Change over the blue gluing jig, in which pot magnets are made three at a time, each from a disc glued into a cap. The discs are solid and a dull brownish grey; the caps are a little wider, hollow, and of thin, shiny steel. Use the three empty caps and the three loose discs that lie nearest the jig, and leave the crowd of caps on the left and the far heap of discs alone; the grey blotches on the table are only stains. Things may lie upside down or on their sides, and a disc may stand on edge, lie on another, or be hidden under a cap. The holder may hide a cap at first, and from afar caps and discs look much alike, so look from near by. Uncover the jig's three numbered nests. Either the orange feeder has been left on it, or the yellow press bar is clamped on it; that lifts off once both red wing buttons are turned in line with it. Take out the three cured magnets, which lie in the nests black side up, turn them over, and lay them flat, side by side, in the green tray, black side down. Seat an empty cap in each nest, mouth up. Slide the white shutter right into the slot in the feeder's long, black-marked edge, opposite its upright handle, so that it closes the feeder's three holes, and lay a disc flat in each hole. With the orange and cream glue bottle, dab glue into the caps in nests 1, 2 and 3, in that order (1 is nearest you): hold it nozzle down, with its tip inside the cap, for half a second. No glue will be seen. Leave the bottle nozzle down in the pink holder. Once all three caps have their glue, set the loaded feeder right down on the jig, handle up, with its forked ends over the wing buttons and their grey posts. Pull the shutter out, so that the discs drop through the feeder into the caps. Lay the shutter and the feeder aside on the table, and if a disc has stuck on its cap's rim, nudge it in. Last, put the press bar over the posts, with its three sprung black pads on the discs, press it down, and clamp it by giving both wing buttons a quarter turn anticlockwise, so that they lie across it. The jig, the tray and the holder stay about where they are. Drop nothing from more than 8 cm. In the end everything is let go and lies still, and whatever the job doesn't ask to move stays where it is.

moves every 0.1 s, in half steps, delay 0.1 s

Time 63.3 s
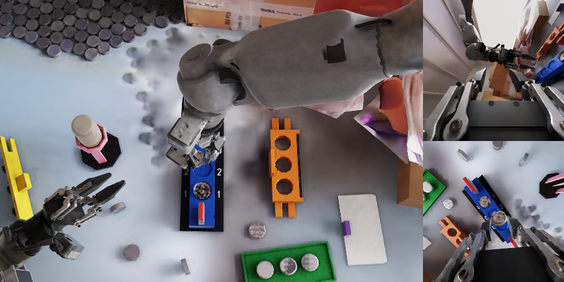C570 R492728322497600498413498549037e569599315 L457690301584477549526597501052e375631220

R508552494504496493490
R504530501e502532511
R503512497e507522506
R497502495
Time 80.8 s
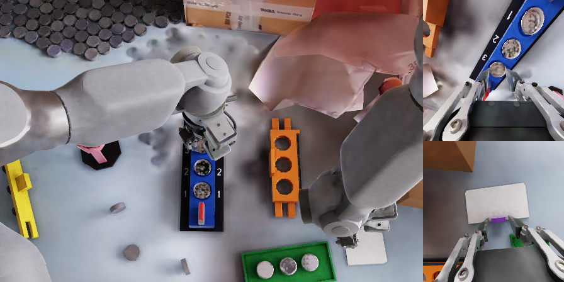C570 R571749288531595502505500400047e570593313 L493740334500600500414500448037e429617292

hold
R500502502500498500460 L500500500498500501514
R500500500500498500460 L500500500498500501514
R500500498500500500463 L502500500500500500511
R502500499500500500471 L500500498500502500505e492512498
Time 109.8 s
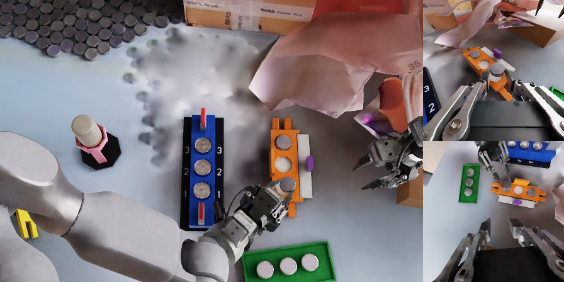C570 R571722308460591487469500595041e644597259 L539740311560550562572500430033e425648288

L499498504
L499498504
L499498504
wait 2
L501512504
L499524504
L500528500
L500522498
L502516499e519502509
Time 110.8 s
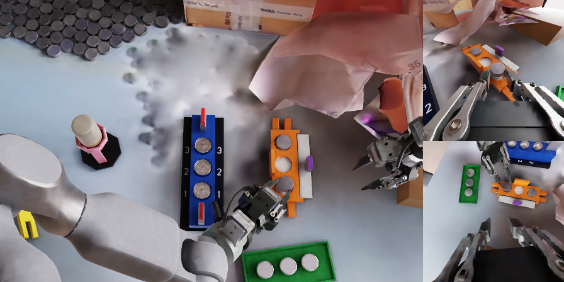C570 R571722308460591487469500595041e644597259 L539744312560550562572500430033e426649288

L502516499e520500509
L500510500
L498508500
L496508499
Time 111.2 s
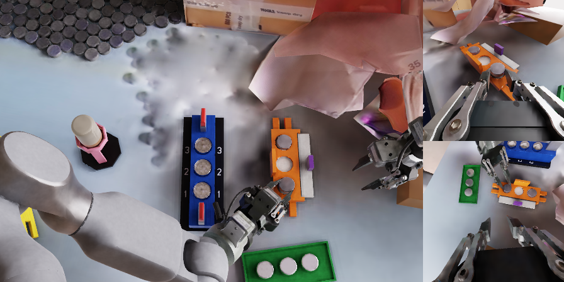C570 R571722308460591487469500595041e644597259 L540745312561549562572500430033e428650289

L496506499
hold
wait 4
R500500500500500500509 L500502498500498500514
R500500500500500500509 L500502498500498500510
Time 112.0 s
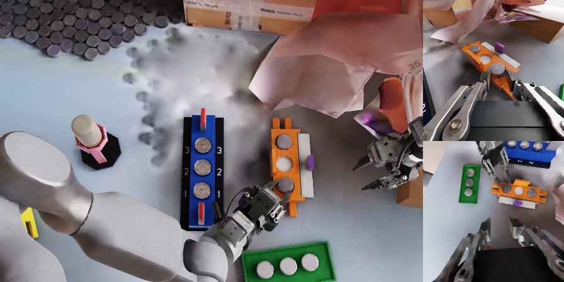C570 R571722308460591487469500595043e644597259 L539746312560550563572500431033e428650289

R500500502500500500507 L500502498500500500508
hold
hold
hold
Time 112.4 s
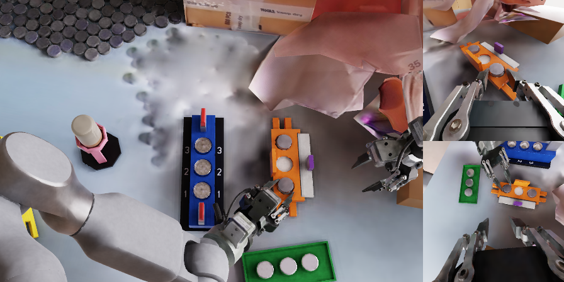C570 R571722308460591487469500595049e644597259 L540746312560549562572500430041e427648289

hold
L494476499
L491450494
R479496493 L479412495
R454490487500498500500 L467390498501504496500
R411482476500494502500 L452376505501506496500
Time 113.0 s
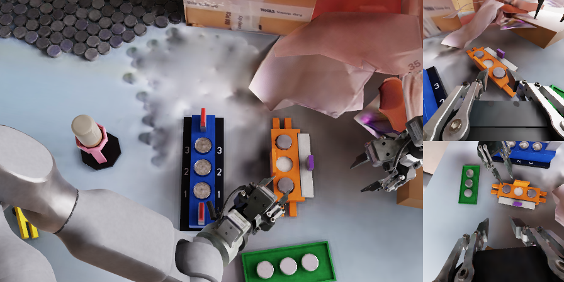C570 R569721307461591487469501595049e644597261 L535735311560550562572500431042e422640288

R384478470499492504500 L441374506503504497500
R371480463499488506500 L434378511505504497500e400394420
R374488459497488503500 L428394507503506497500e397402397
R376496460498488501500 L415410512503506497500
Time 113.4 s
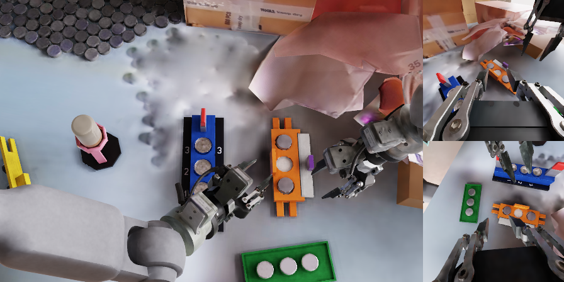C570 R543717302458590485466500594049e637597273 L520709313564548560569499428042e402617272

R376500458498488500500 L406426516503506497500
R376502458498488500500 L392448521503506497500
R376502458500488502500 L383462523504506499500
R376504458500488502500 L370478528504504499500e439502352
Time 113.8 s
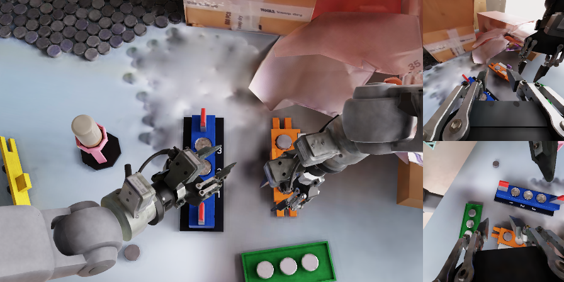C570 R521716296458589482461500592049e622593290 L503699315569546557564498424042e387605248

R376504458498488501500e377492581 L365486529505504497500e451522361
R377510462500488502500e373500574 L358496534505504497500
R382516467500488502500 L358498536506504499500
R385526464500490502500 L353498537506504499500
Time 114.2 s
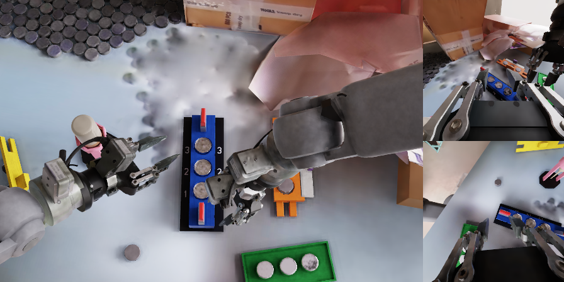C570 R496717289458588479456501590049e599593306 L477697319573543553560498420042e378608223

R386534468500492502500 L356498533505504497500
R395552466498492501500 L356504535505504497500e495524478
R400566472500492502500 L359510532504504499500e496520501
R410578472500494502500 L367520532504504499500
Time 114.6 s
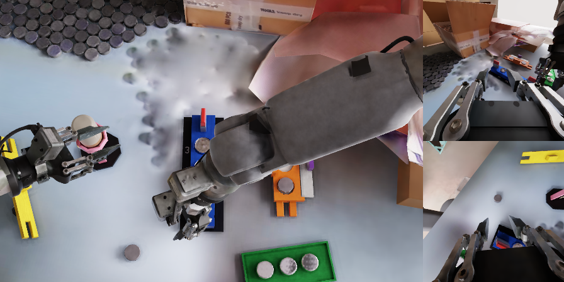C570 R474725284458588476451500587049e576601315 L450697323577539550555498416042e376612216

R418582474498494501500 L376530530504504501500
R443564480 L402562522501502502500
R462542489e473564508 L426588517502502500500
R481518495e502548507 L459580507e502550544
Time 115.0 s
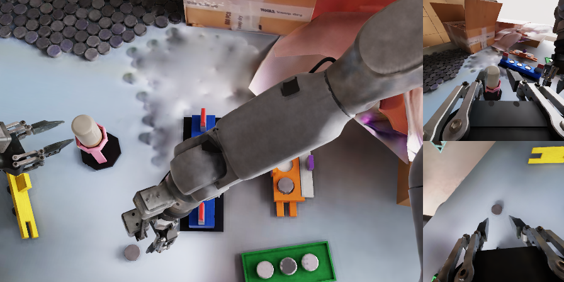C570 R460740280458587475448500585049e560615319 L427707328580536548552500414042e377616225

R492504492 L474562504e498548516
L490524506
L499506504
L503496505
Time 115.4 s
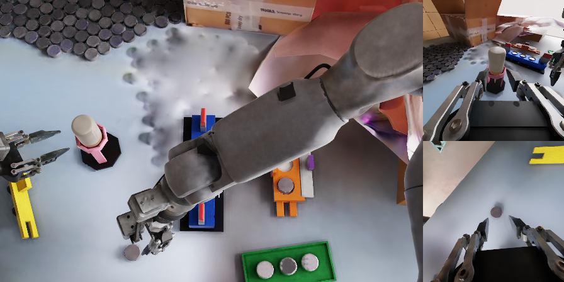C570 R459740279458587474448501586049e560619319 L424715328579537548552499415042e377622230

L503496503
L503496503
L503496503
L503496503
L503496503
L503498503
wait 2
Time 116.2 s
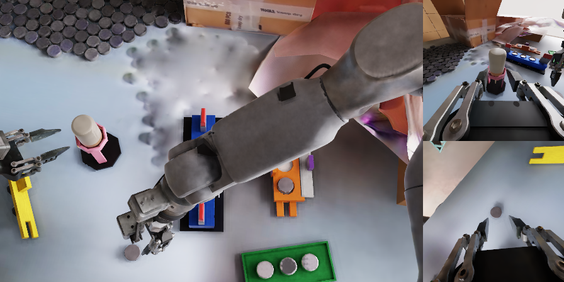C570 R459741279458587474448501586049e560619319 L424715329580537548552500414042e377622230

hold
hold
R493514494500498502500 L513506507500498500530
R487528487 L525514514500496500530
R483536484 L537518515500498500522
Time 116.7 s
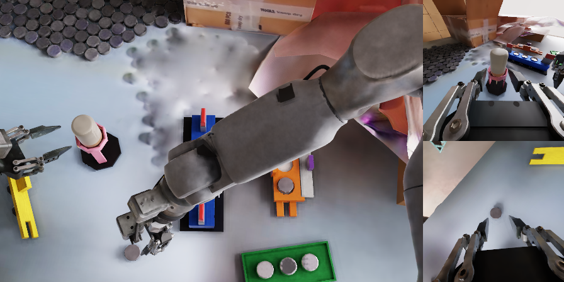C570 R457743278457586474448500585049e559622319 L426716331578537550553500415065e377623231

R485536484e487548501 L539520516500498500507e501520504
R488528489e496546501 L534516512e498524500
R488522489 L528510513
R491512496 L522510511
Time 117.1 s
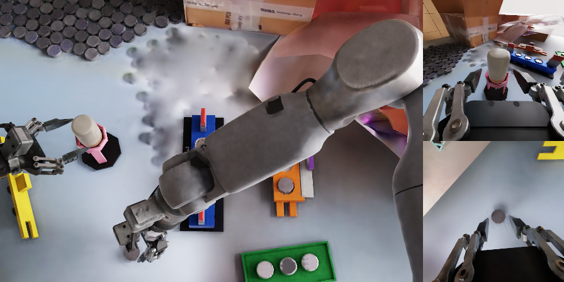C570 R455749276458587473448501585049e557628319 L432719334578537551554501416071e377625233

R496504499 L520510509
L511506505e499512498
L504502501e498510491
hold
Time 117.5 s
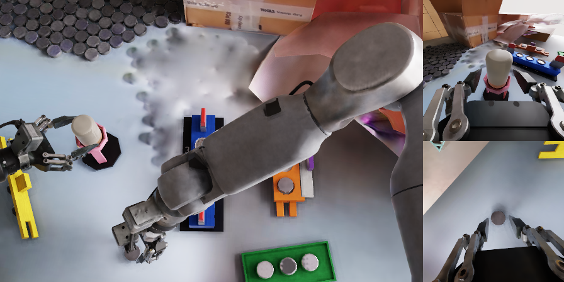C570 R455749275458587473448501585049e557630319 L435720336578537550554501416071e378627235

hold
hold
R498500500502500500460 L499500498498500500460
R498500500502500500460 L499500498498500500460
